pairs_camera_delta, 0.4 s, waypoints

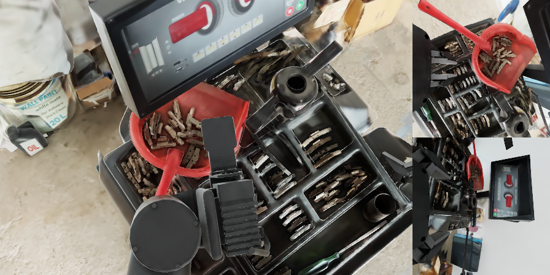R 329 -11 737, -68 -51 52, 71 -64 30, 107. L 27 108 721, -4 7 100, 99 -14 5, 24. Camera 809, 1 -43 -90

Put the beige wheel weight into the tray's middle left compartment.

L: position x=-10 y=-28 z=+1 rotation rx=+0.0 ry=-4.7 rz=-1.8 grip=-1
